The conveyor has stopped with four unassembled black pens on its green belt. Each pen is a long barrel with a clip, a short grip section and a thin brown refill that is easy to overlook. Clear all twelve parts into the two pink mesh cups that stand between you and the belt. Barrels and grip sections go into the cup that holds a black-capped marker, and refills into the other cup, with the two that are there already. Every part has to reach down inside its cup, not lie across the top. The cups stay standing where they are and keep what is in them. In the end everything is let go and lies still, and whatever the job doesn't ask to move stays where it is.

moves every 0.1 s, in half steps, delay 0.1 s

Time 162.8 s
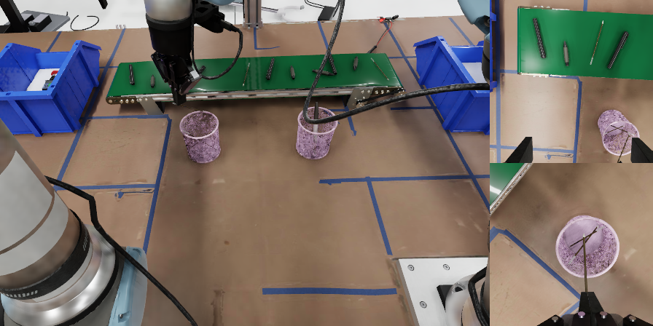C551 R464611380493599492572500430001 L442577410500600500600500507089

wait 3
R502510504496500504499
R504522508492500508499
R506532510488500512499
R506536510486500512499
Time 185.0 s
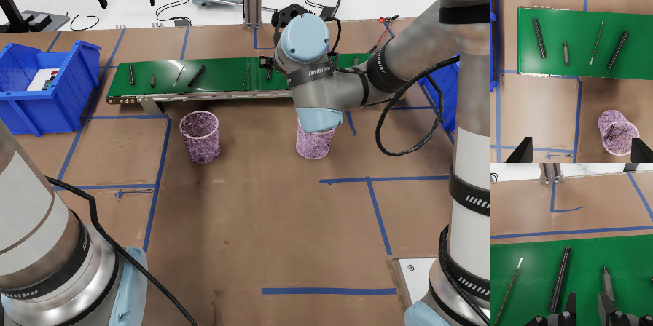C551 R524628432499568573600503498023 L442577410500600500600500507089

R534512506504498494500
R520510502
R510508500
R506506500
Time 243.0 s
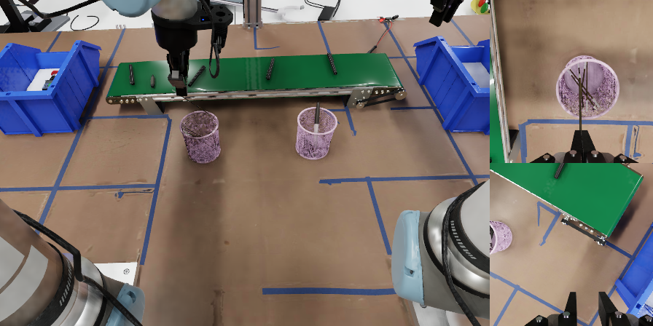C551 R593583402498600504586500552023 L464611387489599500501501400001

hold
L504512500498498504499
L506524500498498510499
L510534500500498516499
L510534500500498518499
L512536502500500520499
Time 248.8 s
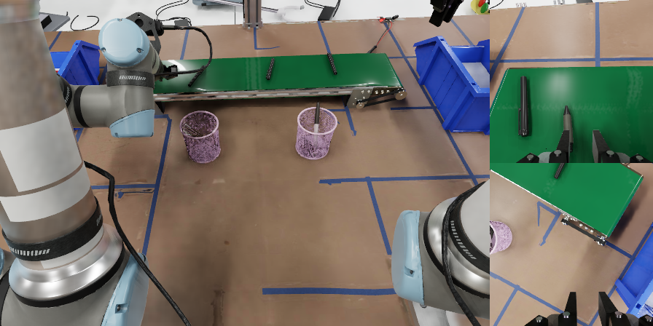C551 R593583402498600504586500552023 L438629428488570570599508510023

L482506500512484488500
L490506500508492494500
L494504498504496498500
L498504498
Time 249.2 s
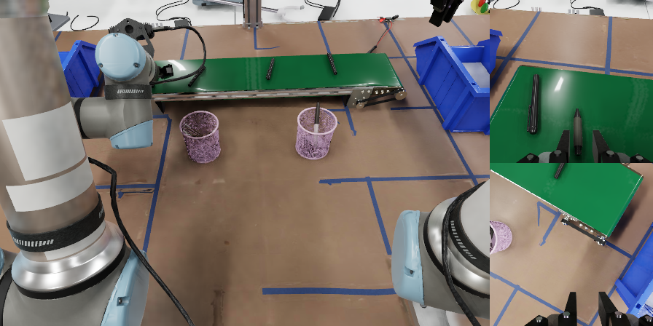C551 R593583402498600504586500552023 L435629428487566574598500518023

L500504498
L500504500
hold
hold
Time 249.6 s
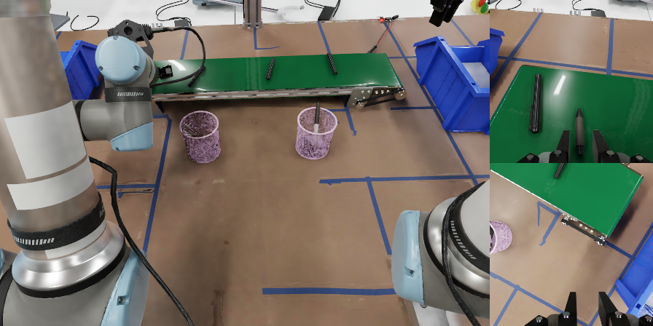C551 R593583402498600504586500552023 L435629428486565574598500518023

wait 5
L498510504
L496520510
L496524510
L496528512
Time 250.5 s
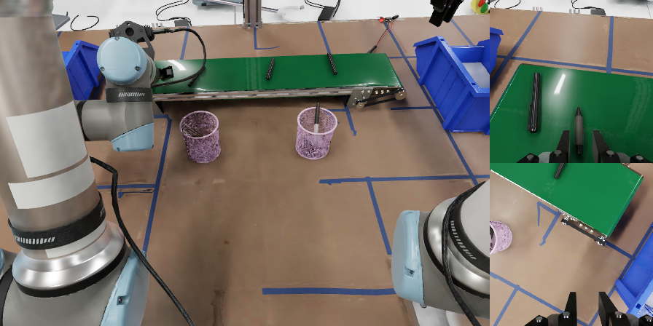C551 R593583402498600504586500552023 L435630428486566574598500518023

L496530512
L496522510
L496514506
L498508504500502500477
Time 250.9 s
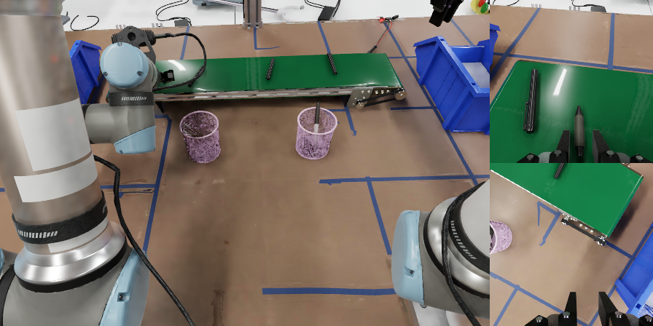C551 R593583402498600504586500552023 L435634430486566574598500518023

L498504502500502500477
L498504500500502500477
hold
L500490500500500498491
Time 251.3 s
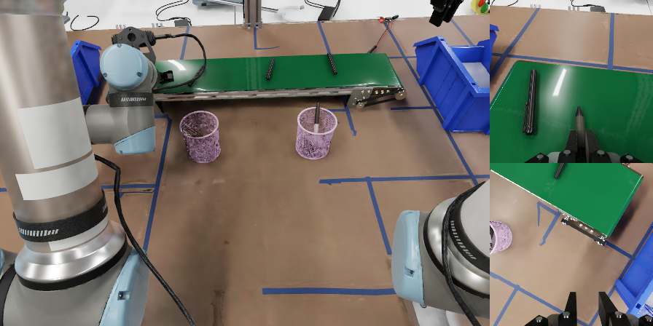C551 R593583402498600504586500552023 L435634430487565575599500517010

L500474498498500498491
L514448490482502498491
L530422482466506496491
L562408467452508494491
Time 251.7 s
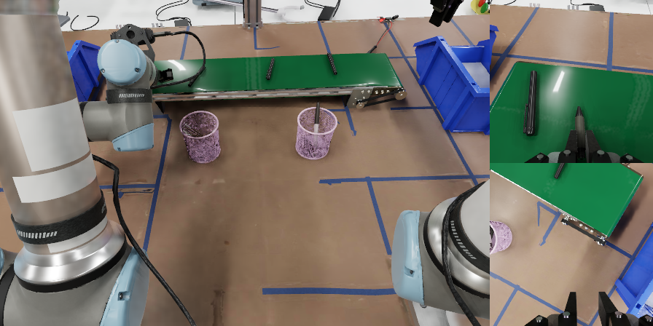C551 R593583402498600504586500552023 L435632430487567573599500517010

L592400453444510495491
L605402443438512495491
L611406437436512495491
L586428449450510496491
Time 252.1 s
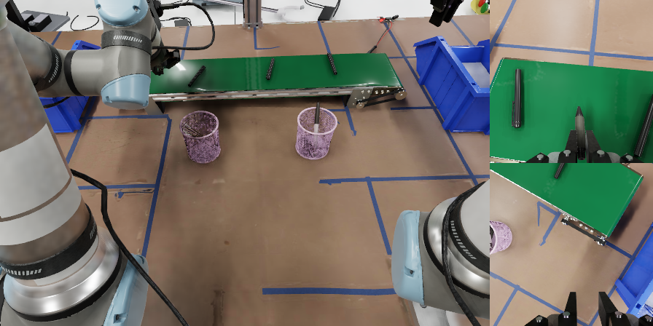C551 R593583402498600504586500552023 L444622426492582556599501512010

L560450463466506496491
L534468478480504498491
L518482488490502498491
L508488494
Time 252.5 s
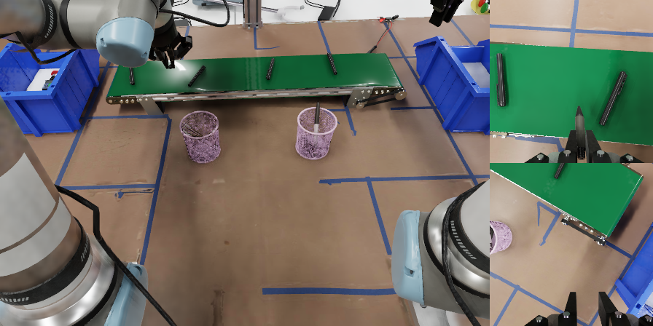C551 R593583402498600504586500552023 L452615421495591542600502509010

L504492498
L502494498
hold
hold
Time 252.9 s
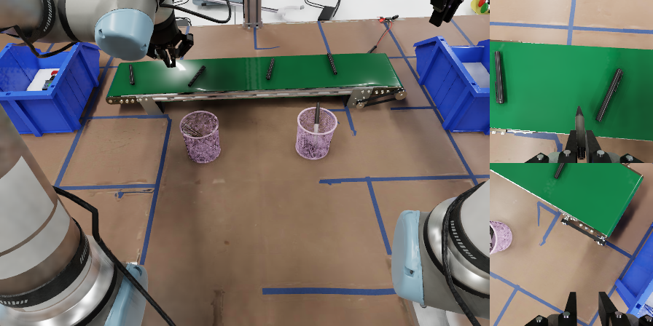C551 R593583402498600504586500552023 L453614420495592540600501508010

hold
hold
hold
hold
hold
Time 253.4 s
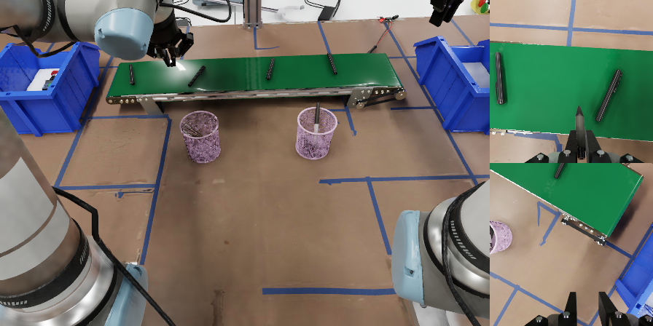C551 R593583402498600504586500552023 L453613420495591541600501508010

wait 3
L520504500
L574508491492502496491
L652514477484504492491
L738518450474508488491
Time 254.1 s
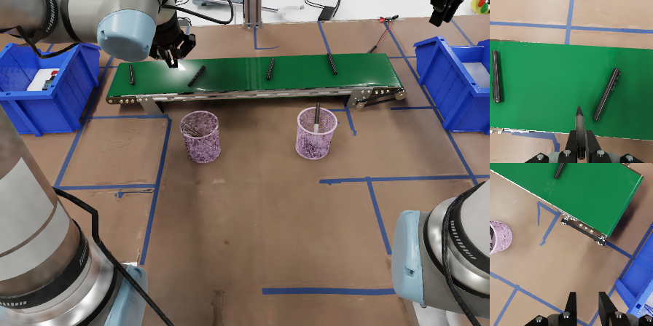C551 R593583402498600504586500552023 L456614420496592540600501508010

L710514452476506490491
L761518418470508490491
L697512430478506494491
L743514392472506496491
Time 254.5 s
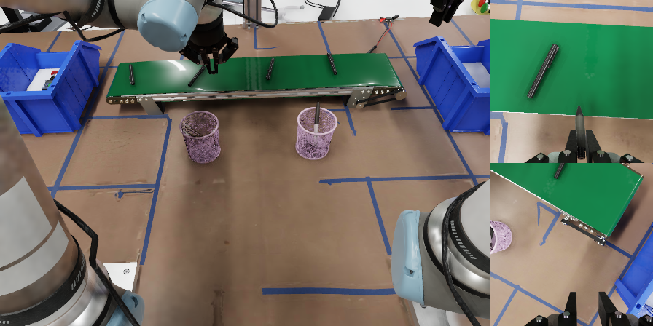C551 R593583402498600504586500552023 L486617413501596529600497505010

L685510412478504498491
L721512374474506500491
L733512344472506504491
L687510368478504504491
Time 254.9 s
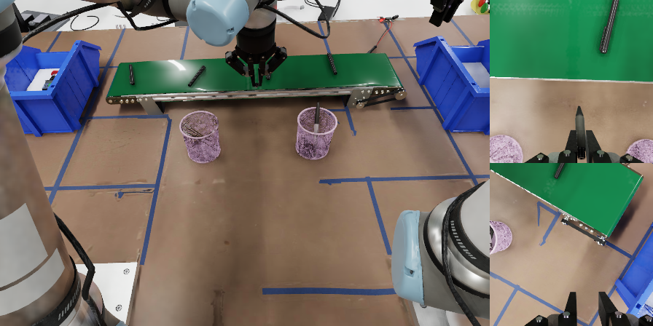C551 R593583402498600504586500552023 L508618402502598520600497504010

L677508360478504506491
L635506385484502506491
L595504415488502504491
L559502445494502502491
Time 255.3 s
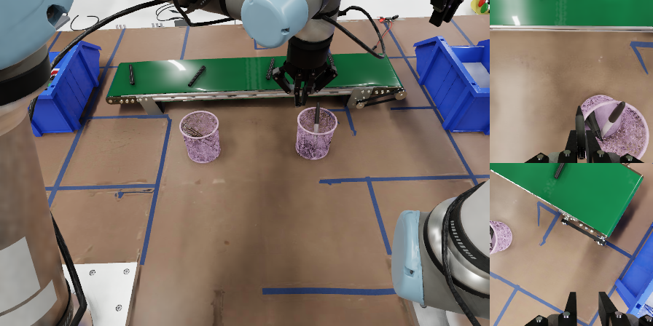C551 R593583402498600504586500552023 L529620386500599511600500502010

L534500470
L518500486
L510498492
L506498496
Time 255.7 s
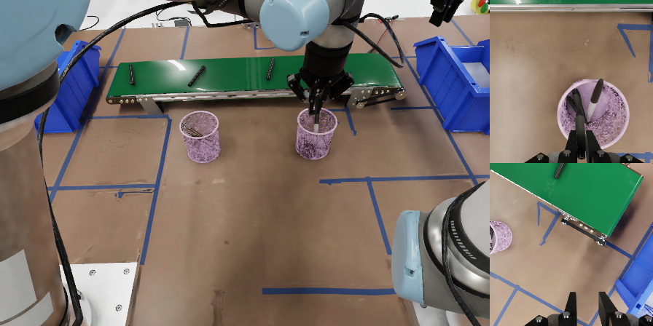C551 R593583402498600504586500552023 L534620381500600509600500502010

L504498498
hold
hold
hold
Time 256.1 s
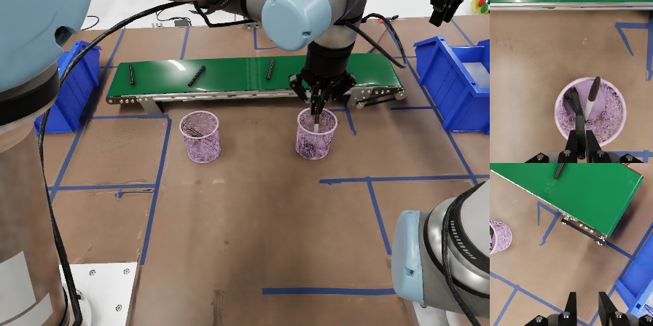C551 R593583402498600504586500552023 L535620381500600509600500501010

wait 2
L500512502492500500491
L502524504484500500491
L502534506478500500491
L502540508474500500491
L502544508472500500491
L500546510472500500491
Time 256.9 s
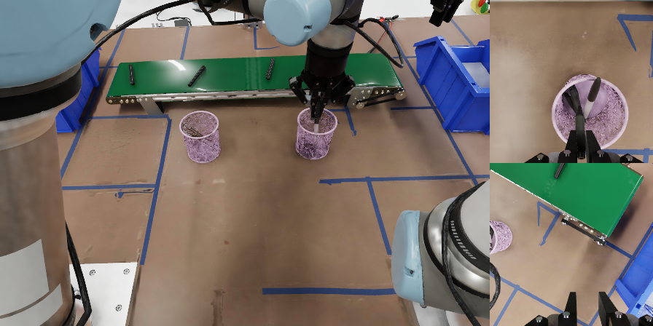C551 R593583402498600504586500552023 L536623381500600501600500501010

L500546508474500498491
L498548508476500498491
L498546508478500498491
L498546506484500500491
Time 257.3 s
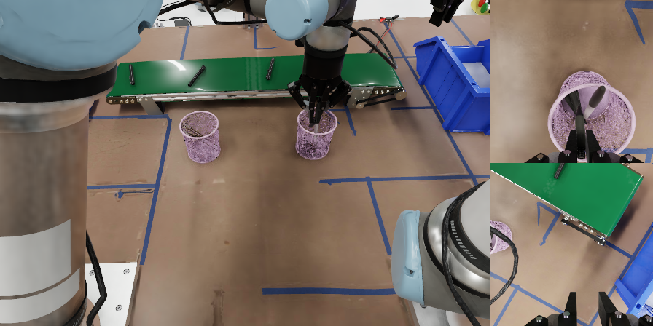C551 R593583402498600504586500552023 L536629382500599490600500501010

L500546504490500500491
L500536502
L500526502498500500514
L500516502500500500507
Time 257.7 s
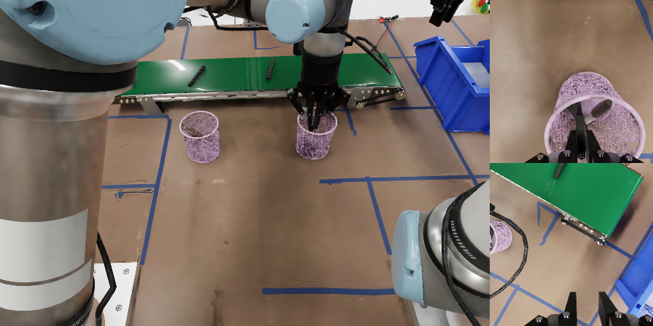C551 R593583402498600504586500552023 L536634383500599485600500501010

L498510500500500500507
L498504500500500500507
L498460500
L498416500
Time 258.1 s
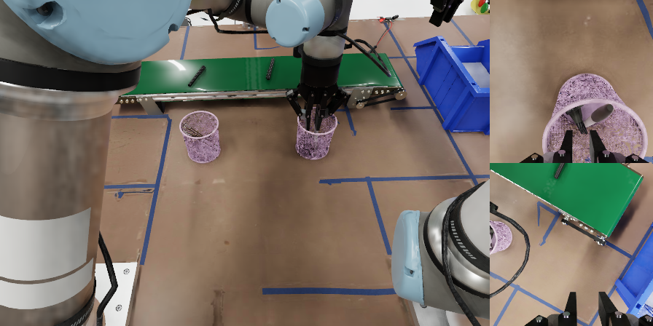C551 R593583402498600504586500552023 L536635383500599485600500501017

L490400504516494502508
L484396512532490504508
L464410518548486508508
L448424524558484509508
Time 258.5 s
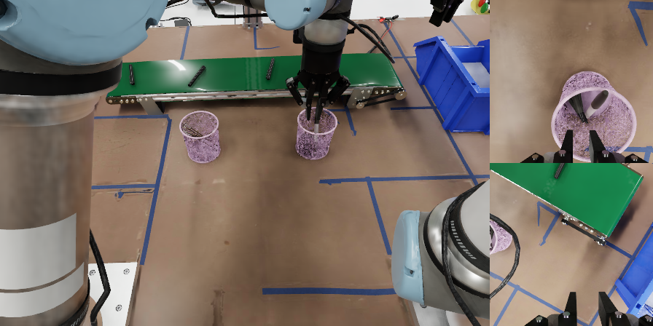C551 R593583402498600504586500552023 L535626384499599489600501503020

L438434529562482509500
L432438531566482509500
L432442531566482509500
L434444531566482509500
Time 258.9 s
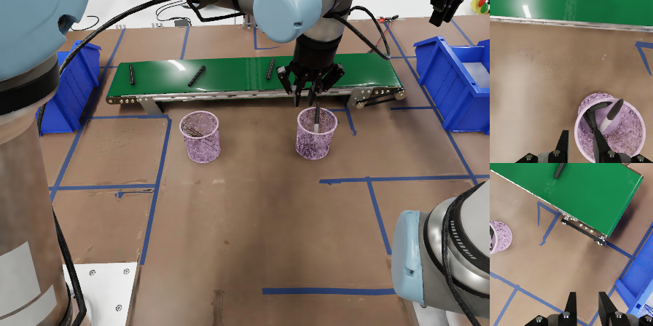C551 R593583402498600504586500552023 L528618387495599514599503510025

L452458522550486508500
L468470514534490504500
L482480506520494502500
L492488502510496500500
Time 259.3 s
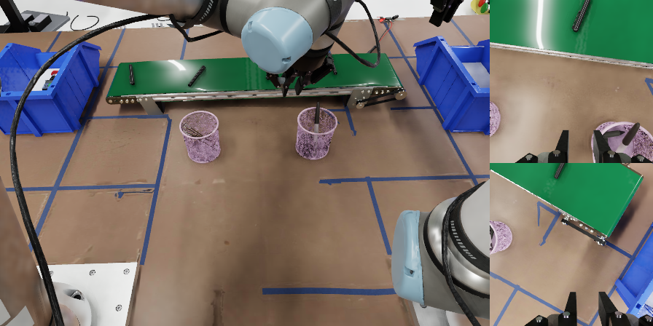C551 R593583402498600504586500552023 L522613390490593535598504517025

L496492500506498500500
L498494500
L500494500
hold
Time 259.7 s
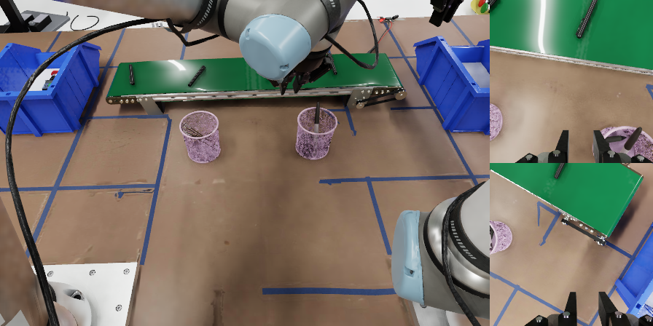C551 R593583402498600504586500552023 L521612390490592538598503519025

hold
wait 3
L494504508
L474514530502500498500
L445528563504498496500
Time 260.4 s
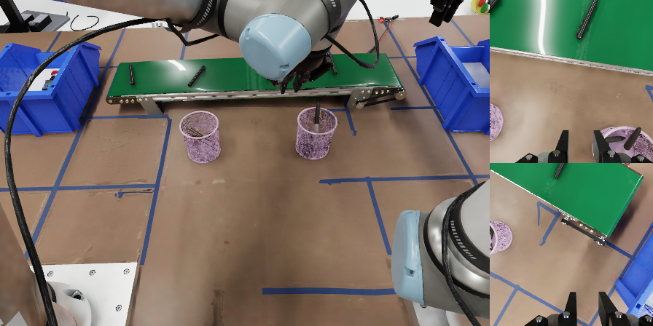C551 R593583402498600504586500552023 L521612390490592538598503519025

L403544601508496494500
L359560631510494492500
L315570654514494492500
L343556623512494494500
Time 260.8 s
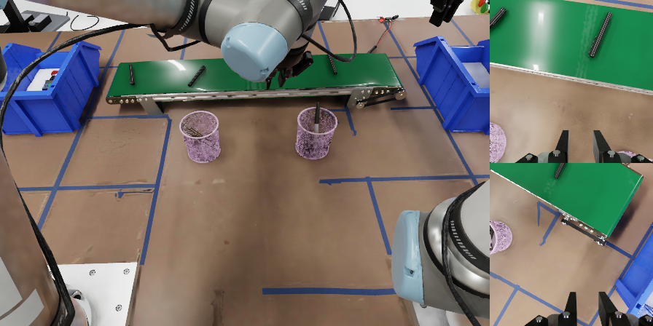C551 R593583402498600504586500552023 L508617403492591542598499520025

L311558628516494496500
L281558624520494498500
L319546596516494500500
L285546594520494502500
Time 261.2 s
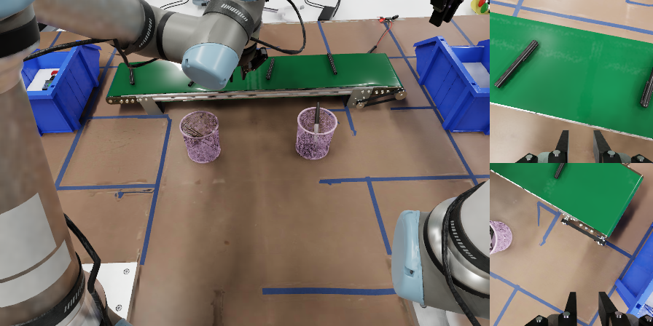C551 R593583402498600504586500552023 L489622417493588547597496522025

L259542582524494504500
L303532560520494504500
L280530550522494508500
L272524534522494510500
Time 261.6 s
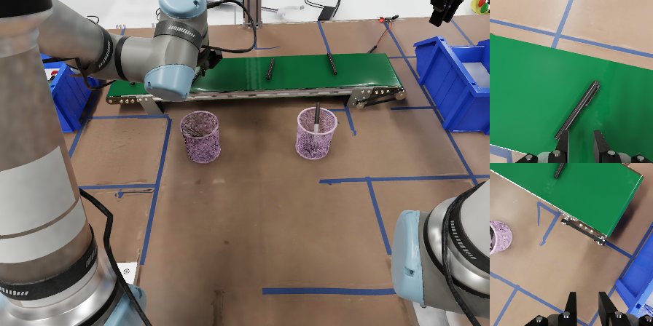C551 R593583402498600504586500552023 L460627429491583555597495524025

L262520522524492514500
L272514508522492516500
L302508498520492516500
L350506491514494512500
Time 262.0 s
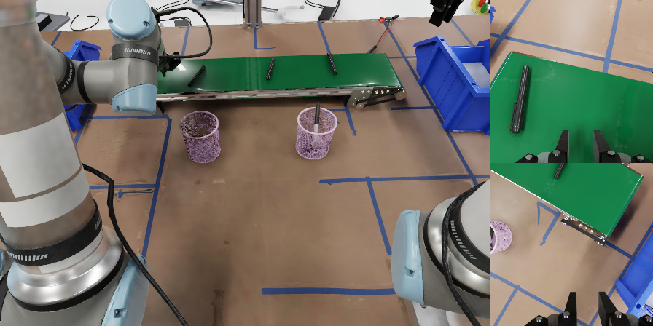C551 R593583402498600504586500552023 L436629432485577562596497527025

L402504491510496508500
L444504493506498506500
L470504496
L486504496
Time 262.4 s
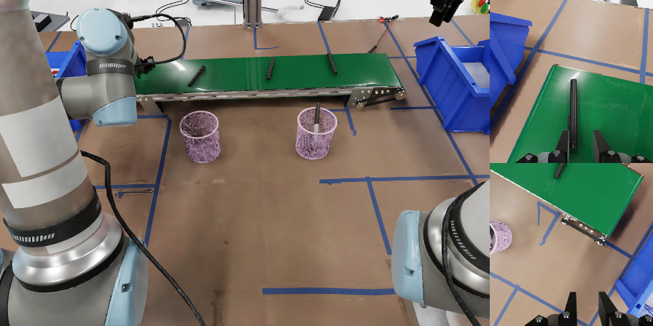C551 R593583402498600504586500552023 L422629431481573565596500528025

L492504498
L496504498
L498504498
hold
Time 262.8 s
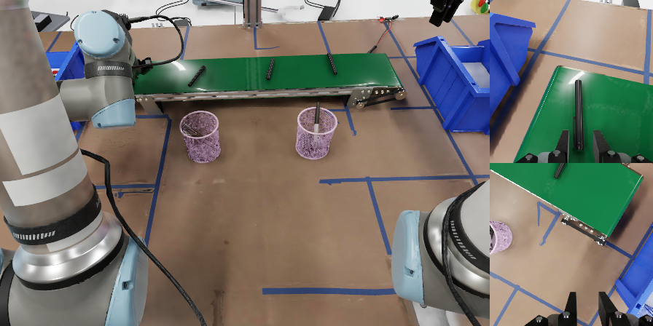C551 R593583402498600504586500552023 L421629431480573566596500528025

hold
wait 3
L498508506
L496520512500502498500
L494524514
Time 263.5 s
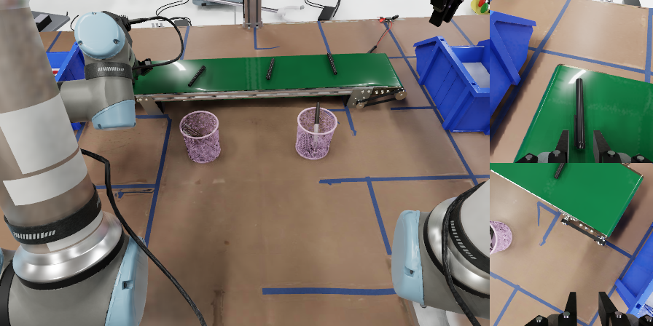C551 R593583402498600504586500552023 L421630431480573565596500528025

L494526518
L494526516
L496520512
L498512508
